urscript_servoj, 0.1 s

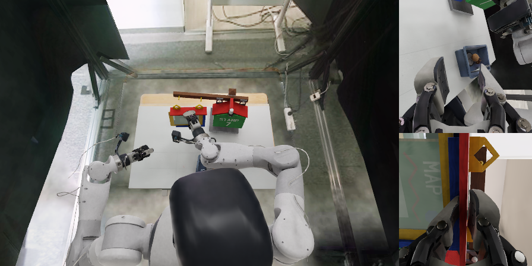R joints -17 -73 -20 -90 -100 21 54, 556 81 240, 90 42 -10, 12 -1 99, 9. L joints 109 -52 -102 -103 -9 -20 -60, 379 259 204, 49 -80 -34, -29 -52 80, 39. Camera 29 17 1239, 39 1 -92, 0 -100 -1
servoj([-0.3023, -1.2782, -0.3575, -1.5630, -1.7402, 0.3639, 0.9353]) # right
rq_move(237) # right
servoj([1.9012, -0.9073, -1.7768, -1.7976, -0.1592, -0.3442, -1.0533]) # left
rq_move(175) # left

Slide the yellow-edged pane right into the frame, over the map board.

servoj([-0.3354, -1.3475, -0.3874, -1.4893, -1.8426, 0.4079, 1.0689]) # right
rq_move(255) # right
rq_move(173) # left
